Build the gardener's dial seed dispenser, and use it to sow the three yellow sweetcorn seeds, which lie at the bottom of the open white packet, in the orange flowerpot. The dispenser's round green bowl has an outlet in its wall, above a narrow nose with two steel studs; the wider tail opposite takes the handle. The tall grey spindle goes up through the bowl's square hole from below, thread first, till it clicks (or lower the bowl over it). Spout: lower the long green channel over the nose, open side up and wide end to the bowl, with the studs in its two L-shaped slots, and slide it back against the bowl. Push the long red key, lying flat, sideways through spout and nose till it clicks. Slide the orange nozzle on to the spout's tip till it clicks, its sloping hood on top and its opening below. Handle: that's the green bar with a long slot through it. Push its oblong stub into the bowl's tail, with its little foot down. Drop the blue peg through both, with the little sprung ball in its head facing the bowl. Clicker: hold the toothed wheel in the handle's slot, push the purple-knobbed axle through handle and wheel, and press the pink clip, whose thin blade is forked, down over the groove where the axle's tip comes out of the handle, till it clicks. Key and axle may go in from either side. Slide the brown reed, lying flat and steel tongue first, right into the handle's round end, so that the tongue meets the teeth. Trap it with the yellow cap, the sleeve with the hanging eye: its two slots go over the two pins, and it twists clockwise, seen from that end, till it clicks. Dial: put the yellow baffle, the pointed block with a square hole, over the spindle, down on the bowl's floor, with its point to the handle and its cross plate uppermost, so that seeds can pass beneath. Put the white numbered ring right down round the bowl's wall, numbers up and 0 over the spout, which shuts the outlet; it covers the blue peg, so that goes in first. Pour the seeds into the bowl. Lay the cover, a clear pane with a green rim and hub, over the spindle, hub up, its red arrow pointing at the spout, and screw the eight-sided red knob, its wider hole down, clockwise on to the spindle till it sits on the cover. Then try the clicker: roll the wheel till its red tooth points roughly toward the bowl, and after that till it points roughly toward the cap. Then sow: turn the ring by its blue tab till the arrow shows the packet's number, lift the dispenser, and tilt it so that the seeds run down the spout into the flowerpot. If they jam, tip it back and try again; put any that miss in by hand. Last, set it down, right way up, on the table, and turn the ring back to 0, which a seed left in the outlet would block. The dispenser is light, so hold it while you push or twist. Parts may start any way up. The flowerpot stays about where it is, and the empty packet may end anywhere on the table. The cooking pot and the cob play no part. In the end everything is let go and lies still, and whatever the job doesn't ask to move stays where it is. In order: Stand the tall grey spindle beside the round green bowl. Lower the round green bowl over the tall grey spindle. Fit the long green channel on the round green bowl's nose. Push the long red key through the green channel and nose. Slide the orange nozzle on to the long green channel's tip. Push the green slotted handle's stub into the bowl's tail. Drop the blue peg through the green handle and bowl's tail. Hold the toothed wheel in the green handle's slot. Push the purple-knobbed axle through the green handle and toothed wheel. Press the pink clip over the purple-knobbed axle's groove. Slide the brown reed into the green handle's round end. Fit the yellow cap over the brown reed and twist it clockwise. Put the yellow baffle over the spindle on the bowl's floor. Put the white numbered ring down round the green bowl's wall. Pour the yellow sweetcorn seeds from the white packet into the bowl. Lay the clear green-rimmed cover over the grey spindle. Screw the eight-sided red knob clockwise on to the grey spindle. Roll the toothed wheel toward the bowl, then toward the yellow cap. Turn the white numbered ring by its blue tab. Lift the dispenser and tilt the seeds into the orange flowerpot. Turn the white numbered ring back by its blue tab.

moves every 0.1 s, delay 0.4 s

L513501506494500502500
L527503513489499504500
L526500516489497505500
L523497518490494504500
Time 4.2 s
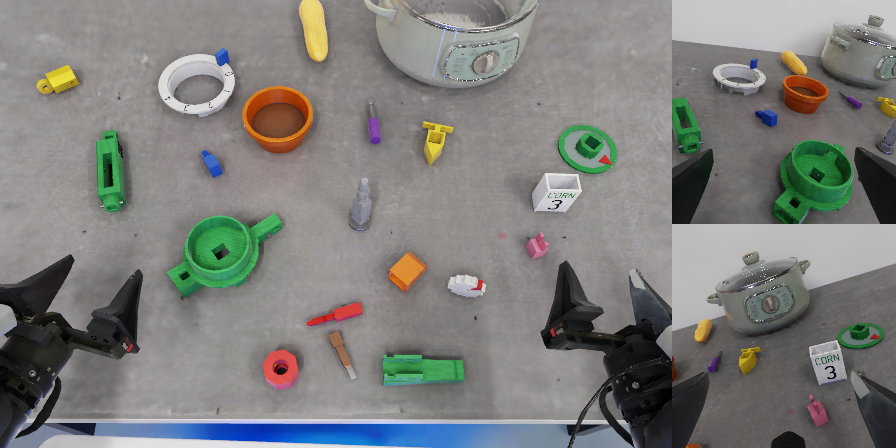C562 R576639311493514599593536502089 L446641312532523592594477473088

L527498518489495504500
L527499516490496503500
L527500516489497503492
L530501517488497504492
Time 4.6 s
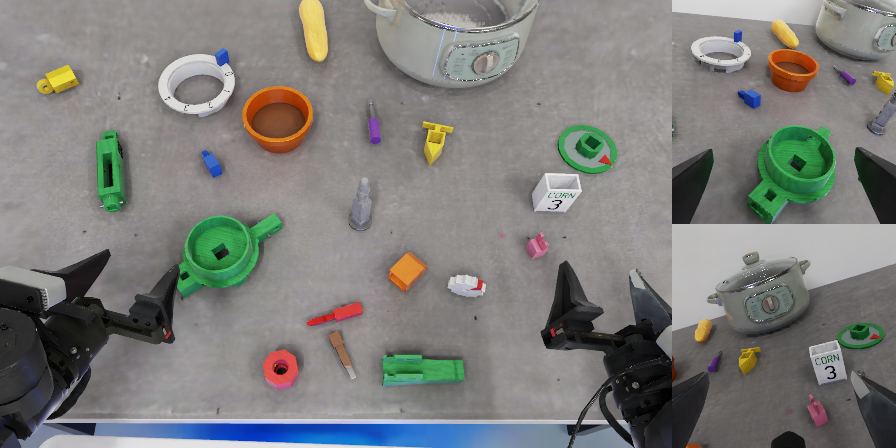C562 R576639311493514599593536502089 L456643315532538587594479474088

L528502514488498504500
L528504513487498505488
L530505514486498506488
L528506513487498505493
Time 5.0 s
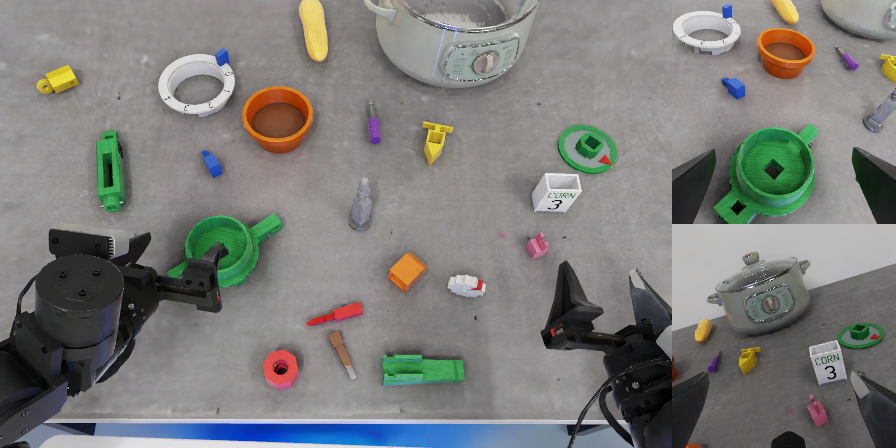C562 R576639311493514599593536502089 L465644320528550582596481479085

L527506512487498505487
L529506513486498506488
L528506512486498506493
L528508510485499506487
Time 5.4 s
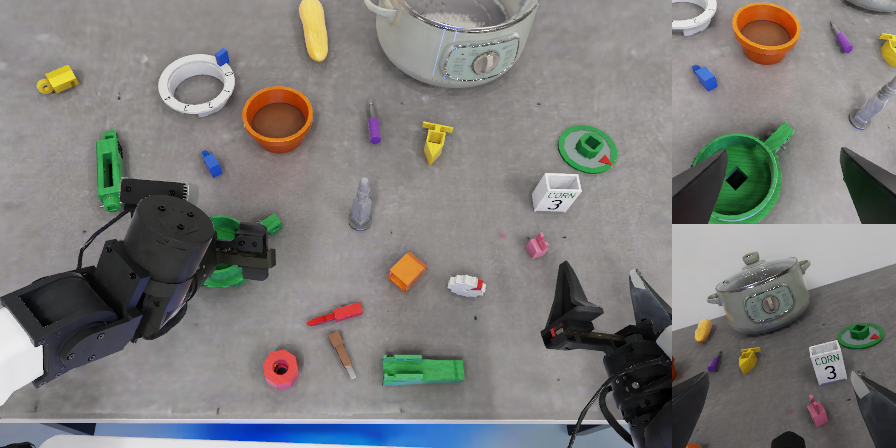C562 R576639311493514599593536502089 L479644327523566571597484484070

L530507511485499506488
L528508509486499505493
L528509508485499506487
L528507510485499506488
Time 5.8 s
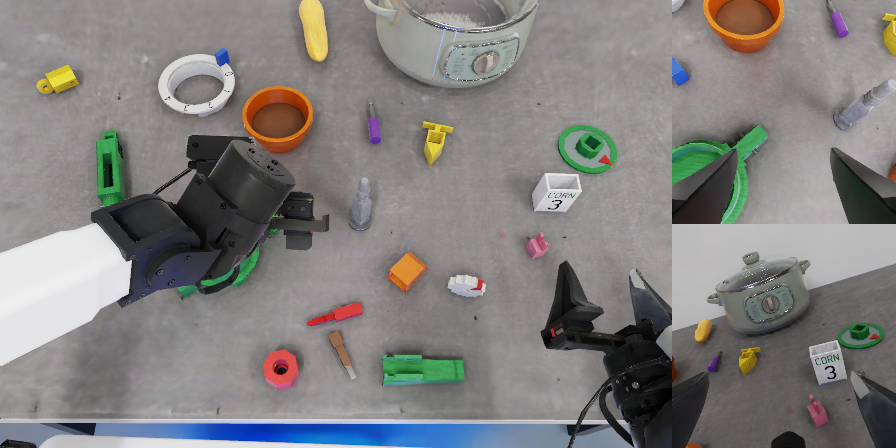C562 R576639311493514599593536502089 L490645333517578560599488488055

L526508508486499506493
L514509502490499505500
L511508500492500505500
L512506502492500504500
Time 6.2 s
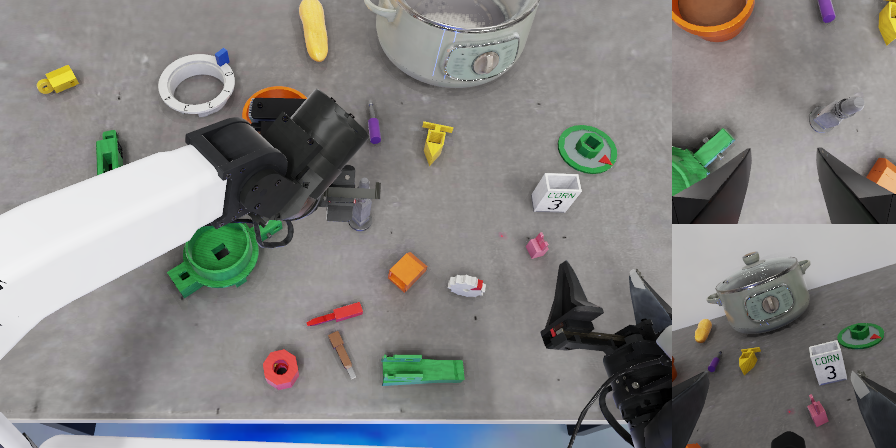C562 R576639311493514599593536502089 L502647338512588546599491492038

L513507503492500504500
L509507501493500504500
L507507500494500504500
L506507499495500504500
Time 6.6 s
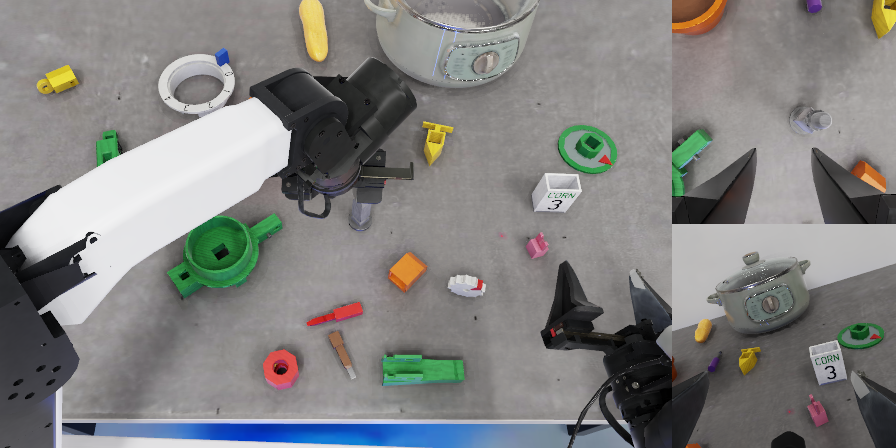C562 R576639311493514599593536502089 L510648341507593536600495493034

L506508499495500503500
L506508499495500503500
L506507500495500503500
L503507499496500503500
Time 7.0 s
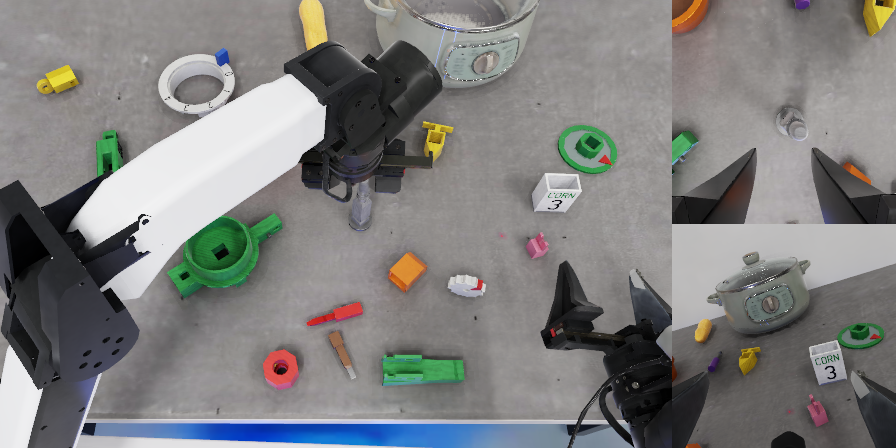C562 R576639311493514599593536502089 L513648343506595531600496494034

L500507497497500503500
L499506498498500503500
L500506498
L500507498
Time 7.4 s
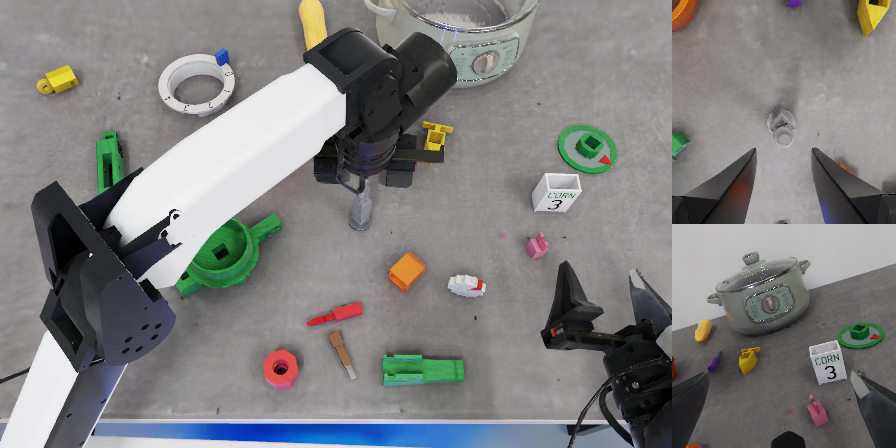C562 R576639311493514599593536502089 L517648344504596527600497494034

L499507498
L499506498
L500506498
L500506498
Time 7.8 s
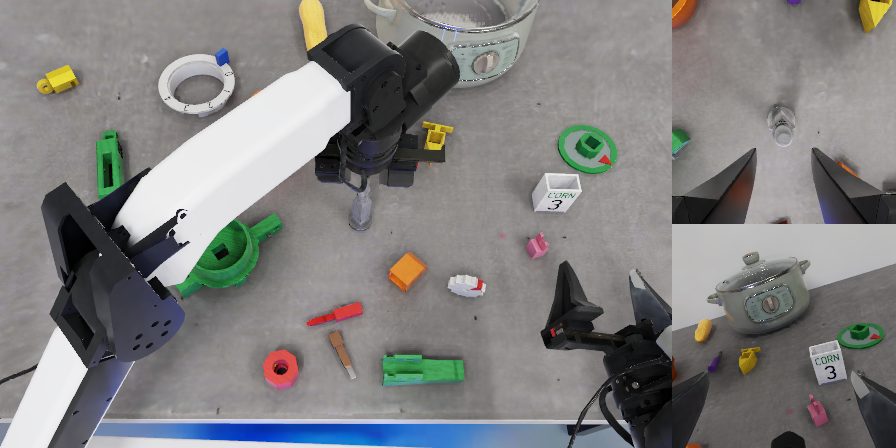C562 R576639311493514599593536502089 L517648344503597526600498495034

L500506498
L500506498
L499506498
L499506498
L500507499
L500506499
L500506499
L499506498
L499507498
L499507498
L499506498
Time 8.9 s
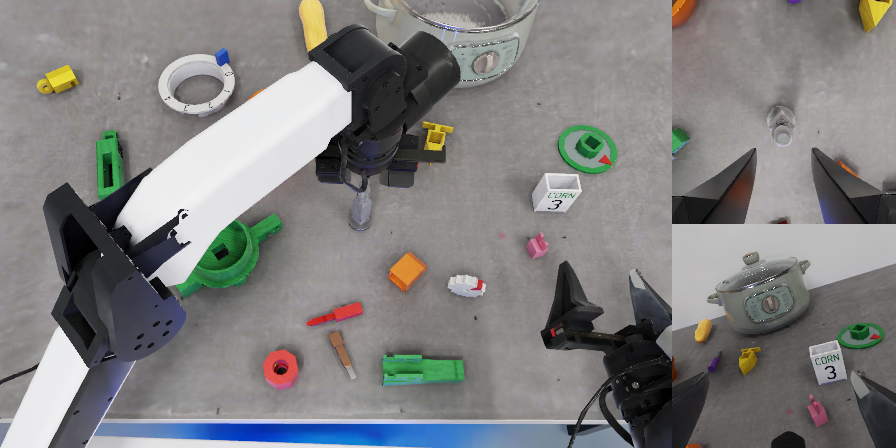C562 R576639311493514599593536502089 L517648344503597526600498495034

L500506499
L500505499
L500515501
L499523503499499502500
L499523505
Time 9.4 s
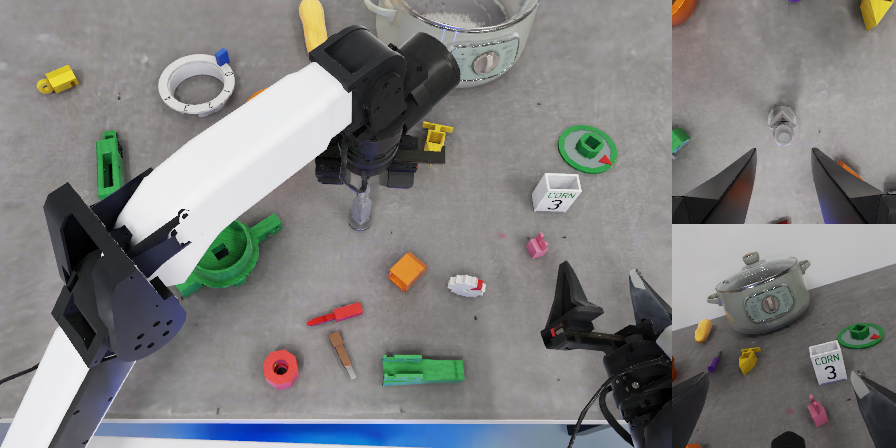C562 R576639311493514599593536502089 L517649344503597525600498495034

L500518506
L500517504
L499518502
L499517502
L499512502
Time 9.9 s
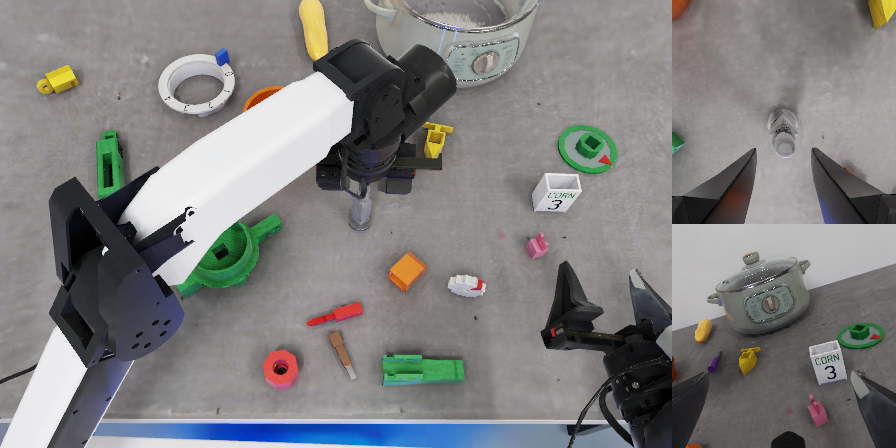C562 R576639311493514599593536502089 L517654345503597525600498495034

L499512502
L499514501
L499516501
L499514501
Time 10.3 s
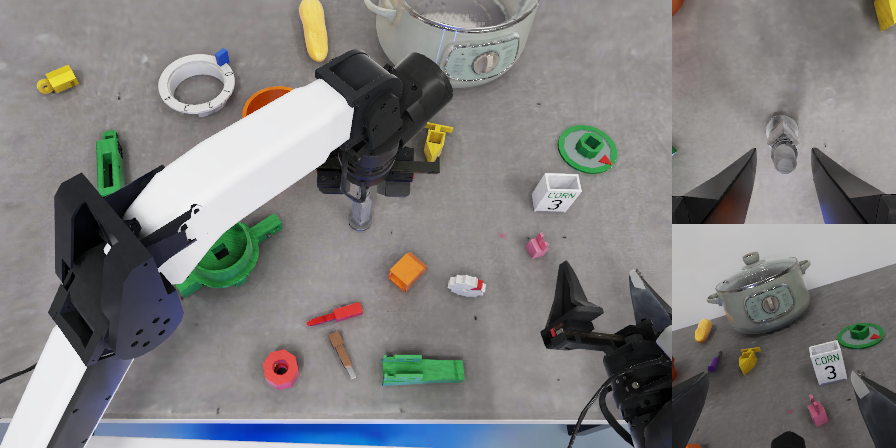C562 R576639311493514599593536502089 L517657346503597525600498496034

L499511501
L498509500
L498508499
L498508499
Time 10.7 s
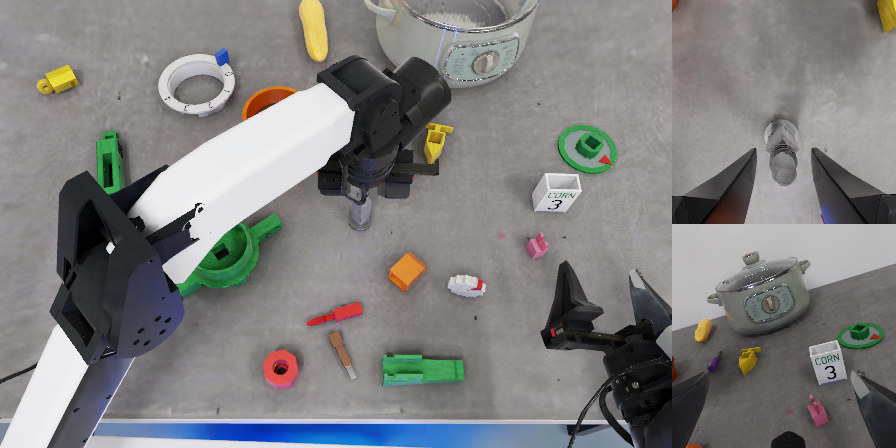C562 R576639311493514599593536502089 L517659347503597526600498496034

L499507499
L499507499
L499507499
L498507499
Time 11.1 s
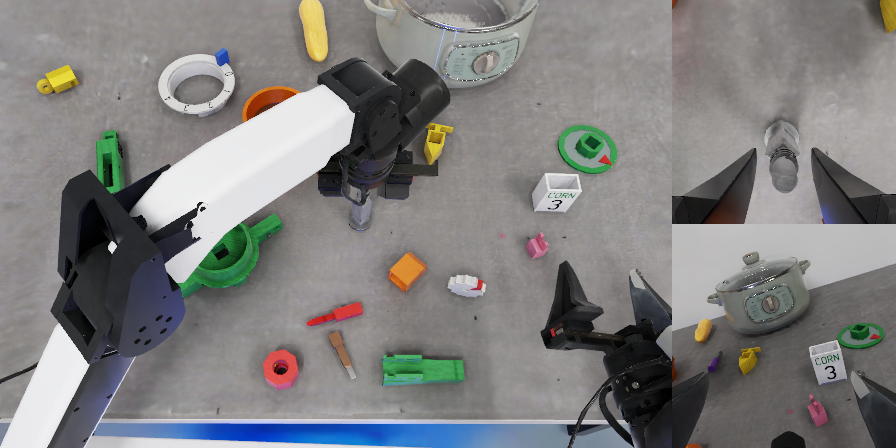C562 R576639311493514599593536502089 L517660347503597525600498497034

L498507499
L499505499
L499505500
L499505500
L499504500
L499503499
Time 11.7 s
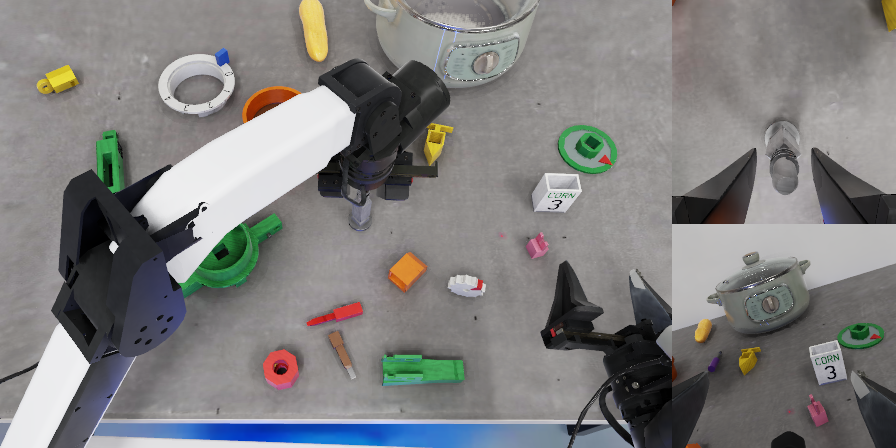C562 R576639311493514599593536502089 L517661347502597525600498496034

L498504499
L498504499
L498504499
L499503500
L499503500
L498503500
L498504499
L498504499
L498505499
L498507498
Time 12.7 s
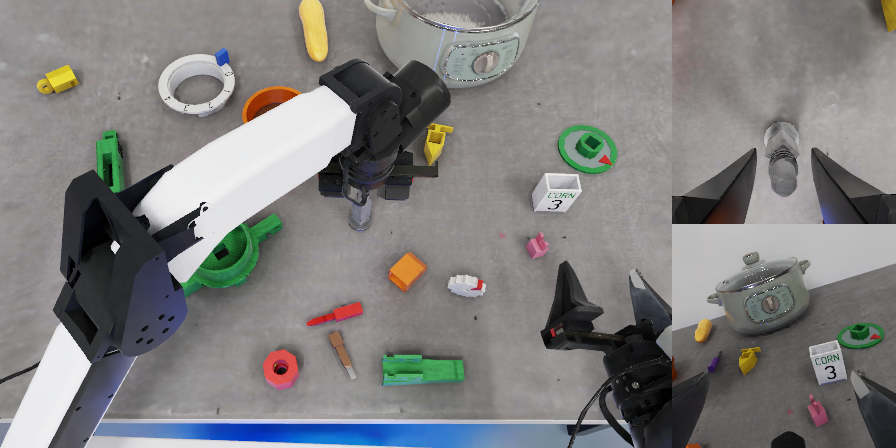C562 R576639311493514599593536502089 L517661347502597525600498496034

L498506499
L498504499
L499502500500500500465
L499502500500500501465
L499502500500500501480
L499502499500500501483
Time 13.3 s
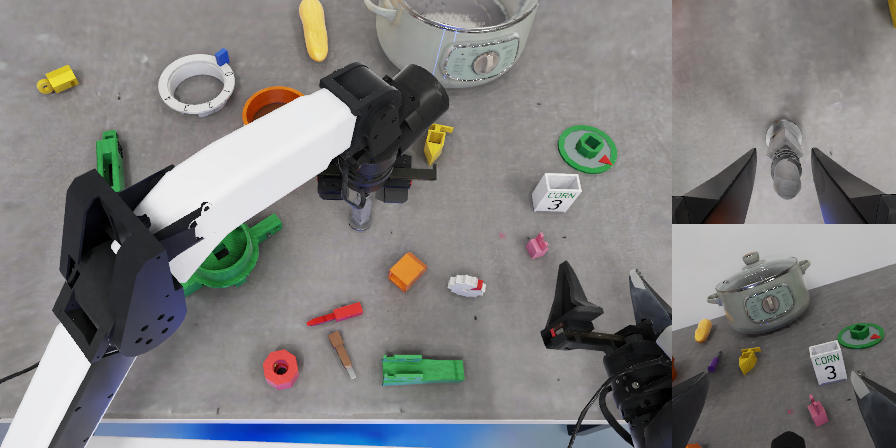C562 R576639311493514599593536502089 L517662347502597525600499496034

L499502500500500501483
L499502500499500501483
L499502500
L499503499
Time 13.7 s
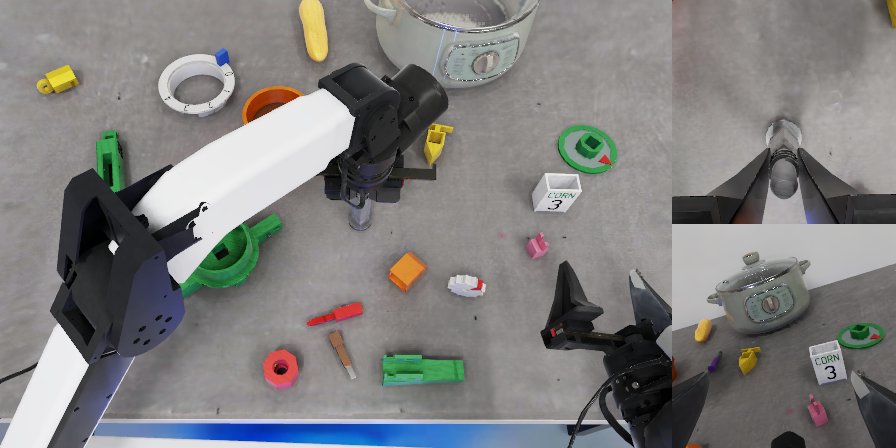C562 R576639311493514599593536502089 L516662347502597525600499496017

L499504499
L499504499
L499504499
L499504499
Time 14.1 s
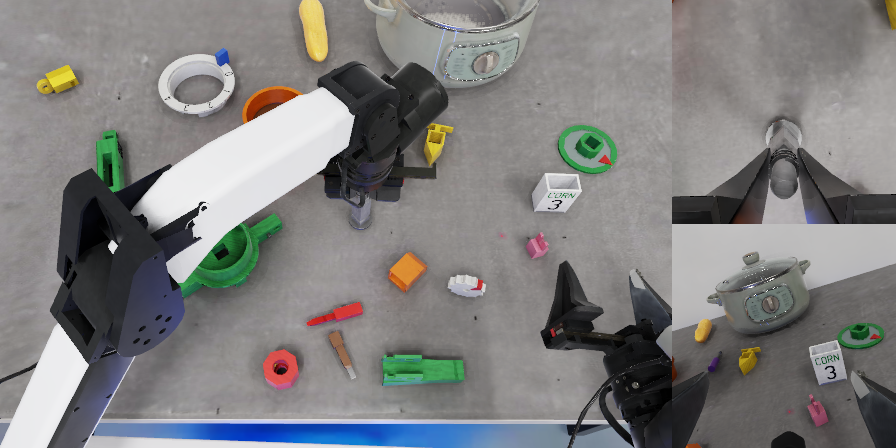C562 R576639311493514599593536502089 L517662347502597525600498496017

L499504499
L499503499
L499502499
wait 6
L499487499500501500490
L498472498500502500490
L494470494500509500490
L490478489500516500490
L488489487500520500490
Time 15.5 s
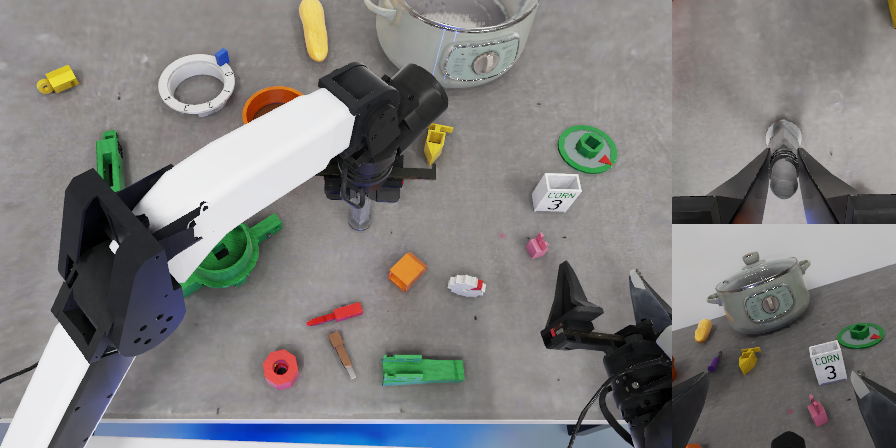C562 R576639311493514599593536502089 L516662347502597524600499496017

L490491489501521498490
L491493490501521497490
L491494490502521498490
L492495490502521498490
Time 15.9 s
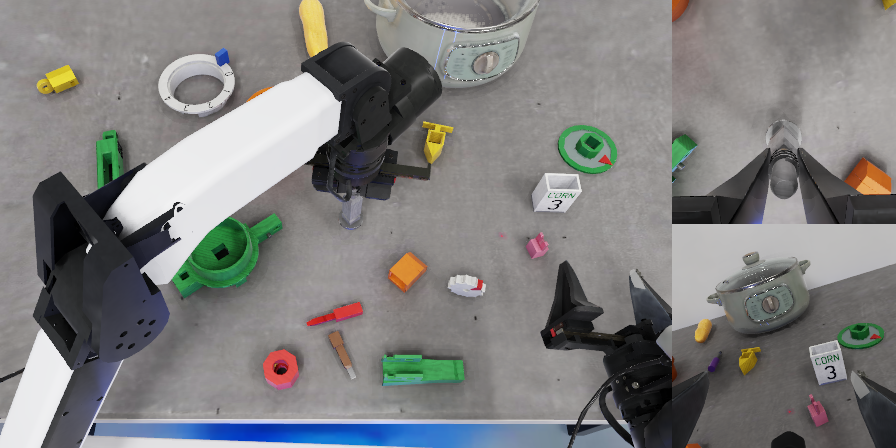C562 R576639311493514599593536502089 L513655343502598522599501484017

L492496489502521497490
L492497490503520497490
L494498492503519497490
L498497495503514497490
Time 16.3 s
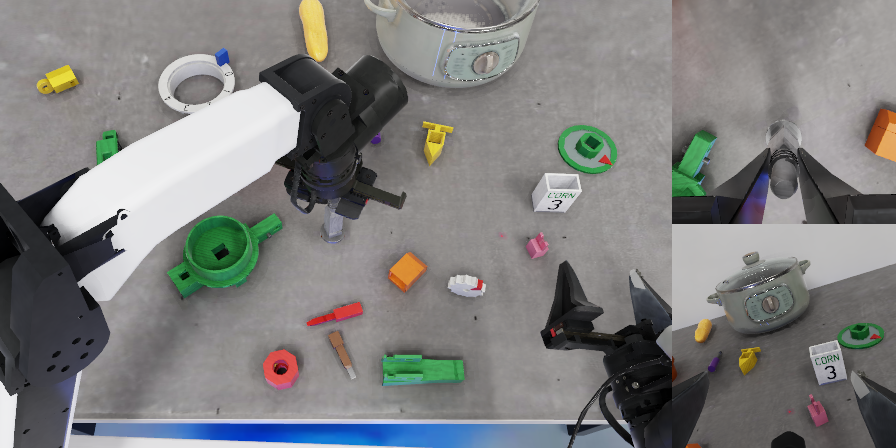C562 R576639311493514599593536502089 L508654338507598520593501462017

L500500498502509497490
L502502500502505497490
L503503501502503497490
L503501501502503497490
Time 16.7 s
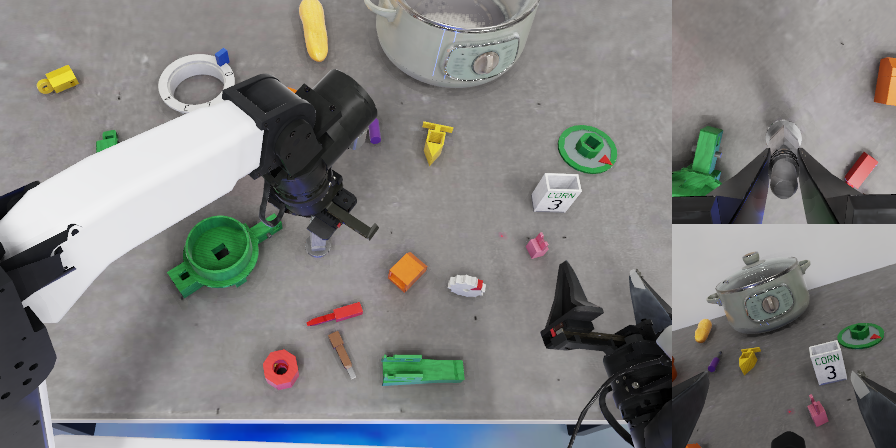C562 R576639311493514599593536502089 L503655332512598517579501439017

L503501501502503496490
L503501501502503496490
L504499502502502497490
L504496503502501497490
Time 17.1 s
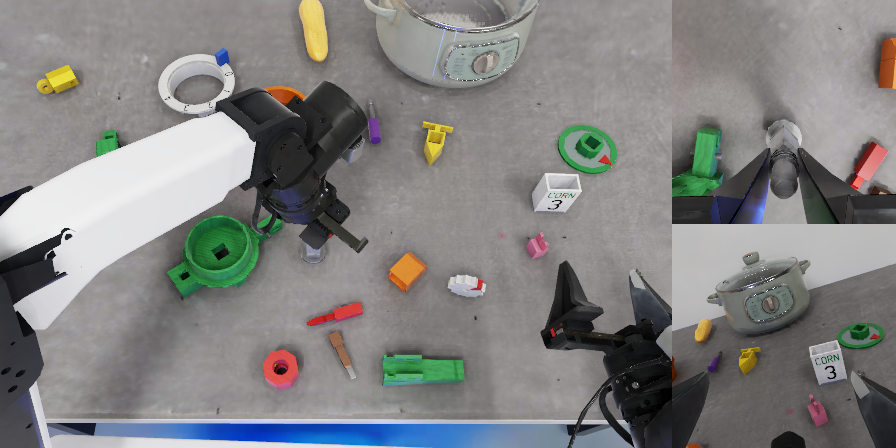C562 R576639311493514599593536502089 L502658331513598517575501434017

L504495503501500497490
L504495502
L504495502
L504494502
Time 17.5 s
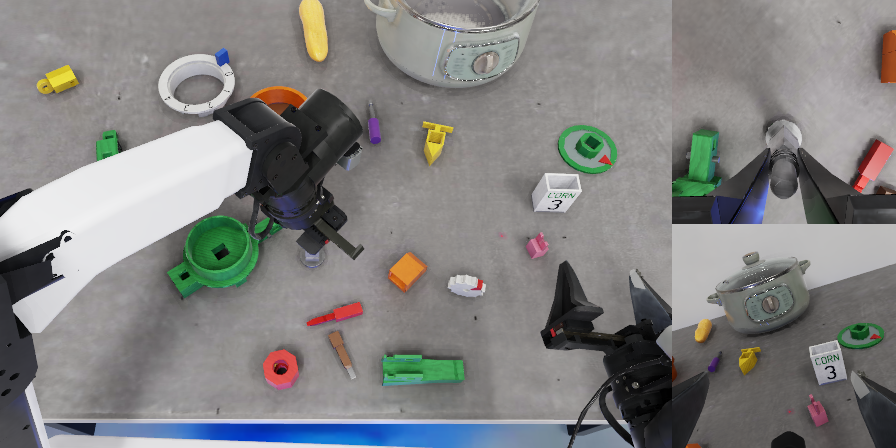C562 R576639311493514599593536502089 L501660331514597517574501432017

L504494502
L504494502
L504495502
L504494502
L503495502
L503495502
L503495502
L503495502
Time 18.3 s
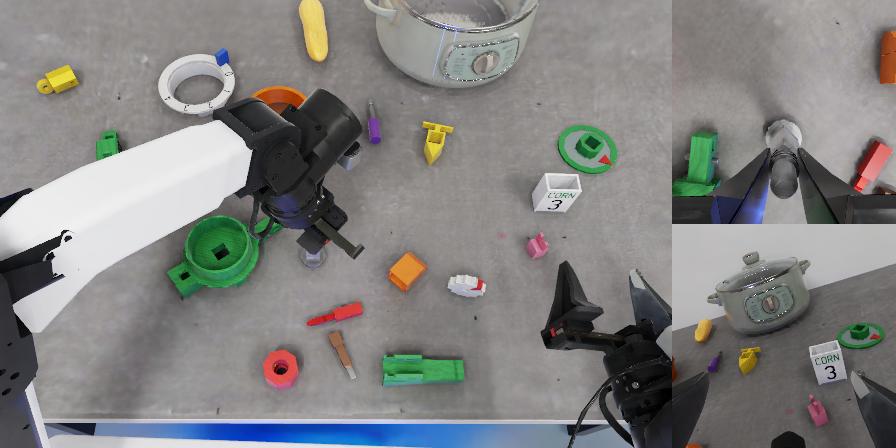C562 R576639311493514599593536502089 L501660331515597517574500432017

L503496502
L503499502501501498490
L502503502
L501505501
L500508500
L500509500
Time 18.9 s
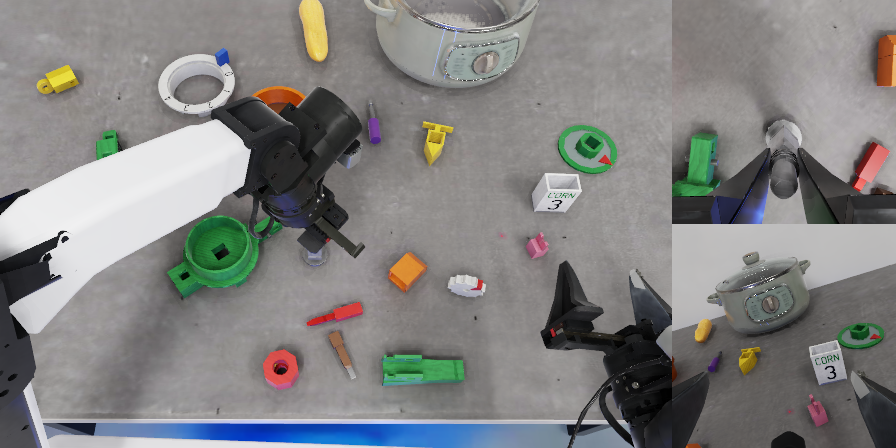C562 R576639311493514599593536502089 L502659331516597517574500432017

L501507500
L501503500
hold
hold
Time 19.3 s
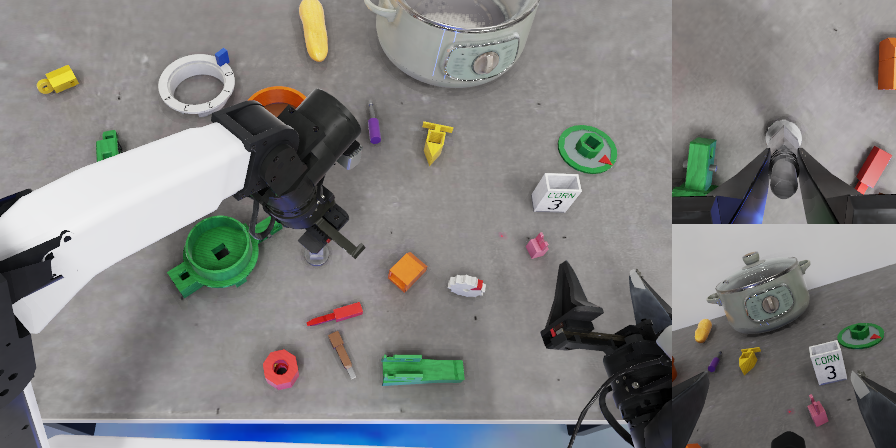C562 R576639311493514599593536502089 L502661331517597518573500432017

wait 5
L500501499500500500514
L500501499500500500512
L500501499500500501510
hold
hold
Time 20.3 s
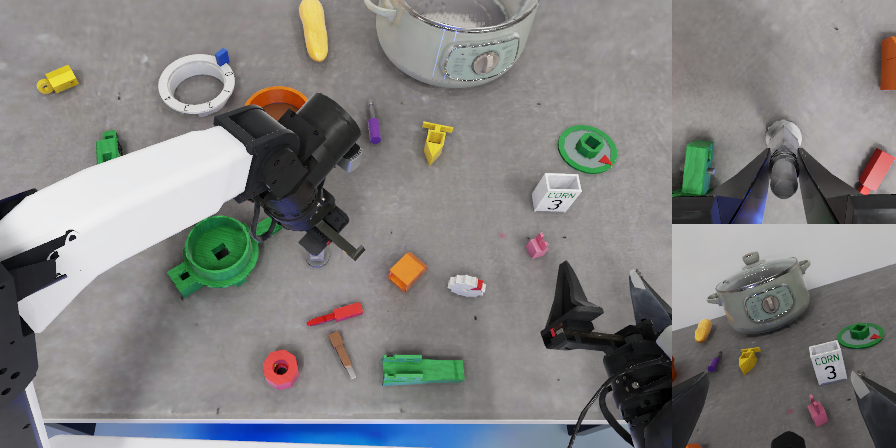C562 R576639311493514599593536502089 L502662331517597518573499432017

hold
L496485498
L493471495
L480472495495502505510
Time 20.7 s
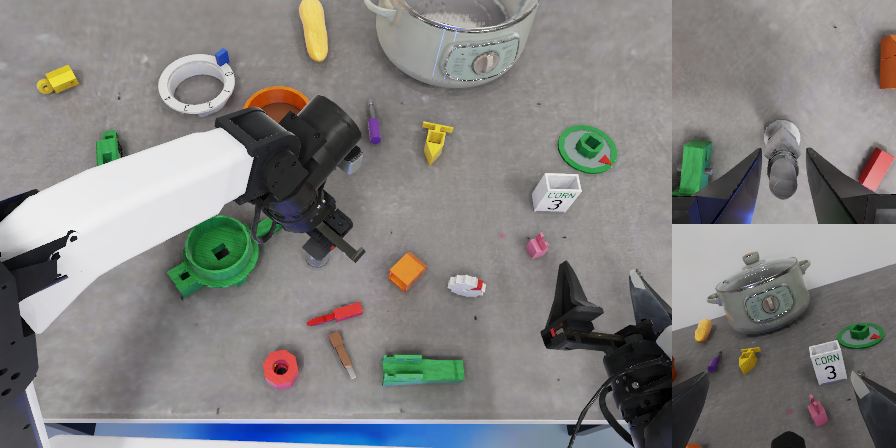C562 R576639311493514599593536502089 L502662331517597518573499432028

L467482497491503511510
L458498497487505516526
L458505496486506516521
L461507498487506515531
L466506499489505513521
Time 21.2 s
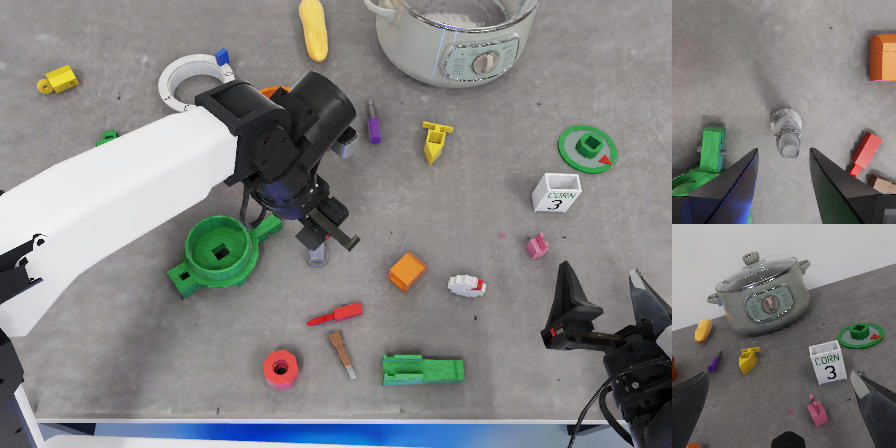C562 R576639311493514599593536502089 L499654330515598515572500431034

L473504499491505511511
L483502498494503507500
L485502498495503505511
L486502499496502505511
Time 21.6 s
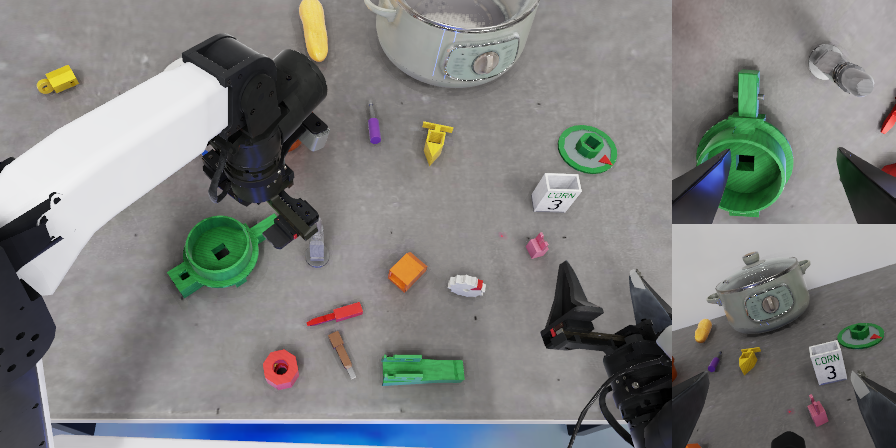C562 R576639311493514599593536502089 L485655330497600499568501427071

L485502500496502505506
L487501499496502505500
L488501499496501504500
L489501499496501504500
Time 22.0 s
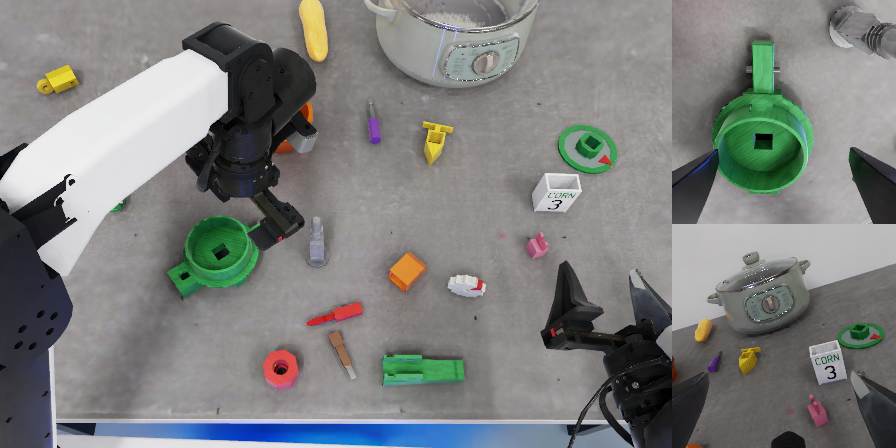C562 R576639311493514599593536502089 L479656331489599492565501424084

L489501499496501504500
L489501499496502504500
L492500498497501503500
L495500498
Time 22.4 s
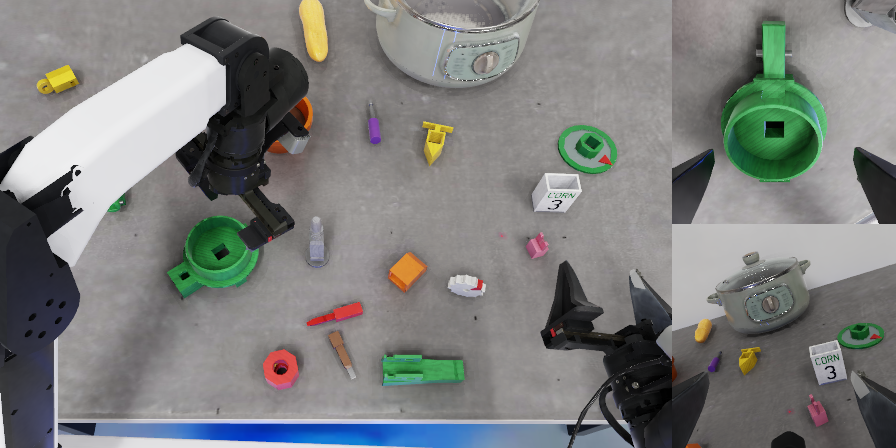C562 R576639311493514599593536502089 L475657331485598488563501423087

L497499499
L497499499
L497499498
L497500498
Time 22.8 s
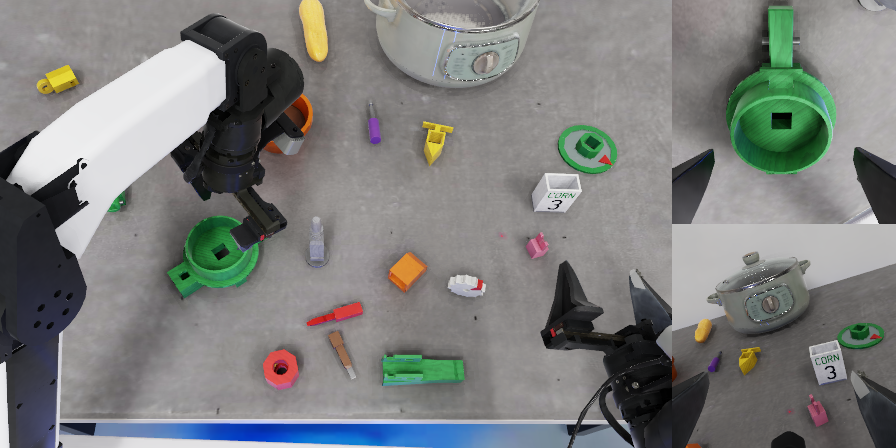C562 R576639311493514599593536502089 L473658331482597486562500422087

L497500498
L497500498
L497500498
L497500498
L497500498
L497500498
L498499499
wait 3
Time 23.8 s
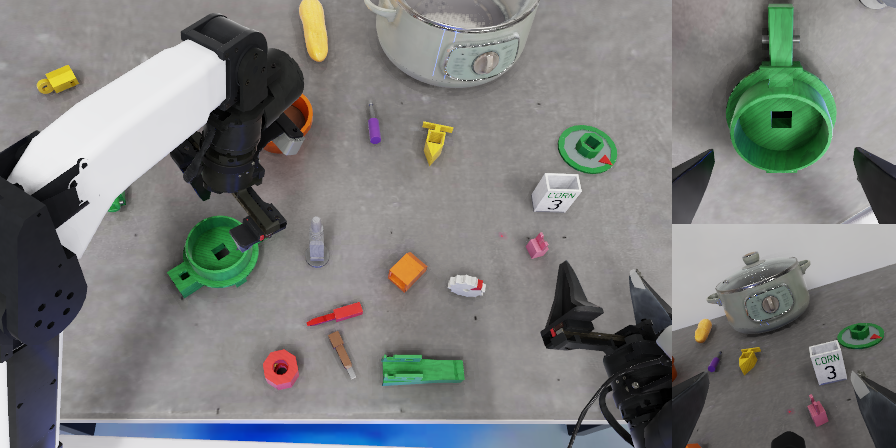C562 R576639311493514599593536502089 L473658331481597485562500422087

hold
L497509500
L496517498500501501500
L497517499
L498514500
L498512500
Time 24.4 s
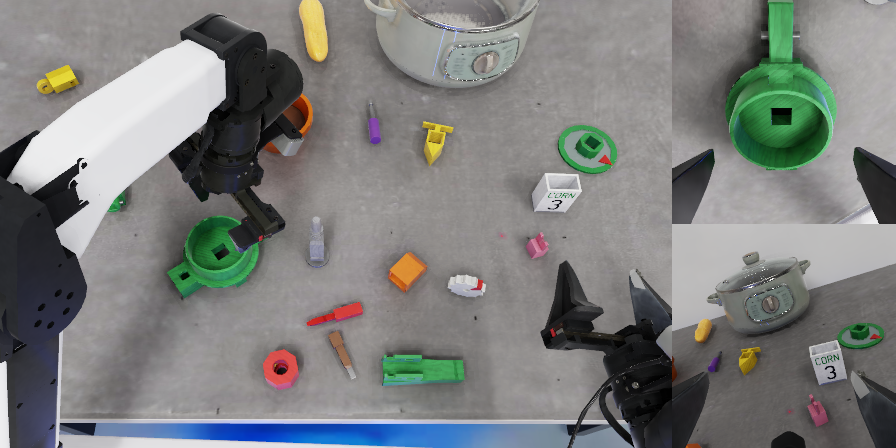C562 R576639311493514599593536502089 L472658330481597485562500422087

L498511500500500500500
L499509500
L500506500
L499507500
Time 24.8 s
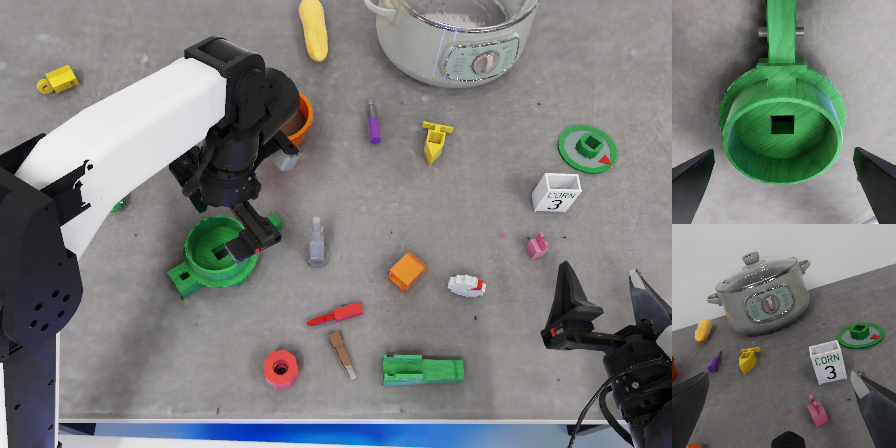C562 R576639311493514599593536502089 L471664329479597484562500421087

L499508500
L499509499
L499508499
L499505500500500500460
